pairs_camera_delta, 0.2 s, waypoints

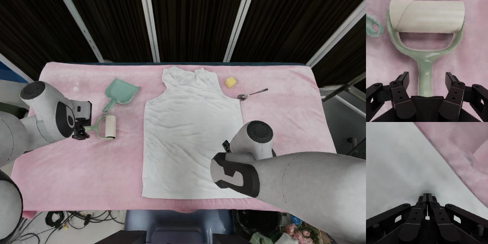R 208 145 829, 1 37 93, 72 64 -26, 1. L -419 29 856, 1 36 93, 13 92 -36, 60. Camera 851, 0 -36 -93

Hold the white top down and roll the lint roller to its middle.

R: position x=-3 y=+0 z=+9 rotation rx=-0.2 ry=-0.2 rz=-0.1 grip=-1 | L: position x=-1 y=-2 z=+4 rotation rx=+0.0 ry=+0.1 rz=+0.4 grip=+1
